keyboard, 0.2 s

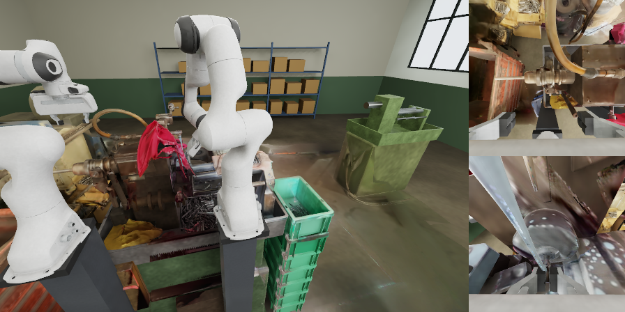R -269 496 925, -66 70 -29, -22 19 96, 4. L -667 250 771, 0 100 -1, 98 0 22, 78. Camera 570, 0 47 88, 100 0 0

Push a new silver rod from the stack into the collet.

R> x4
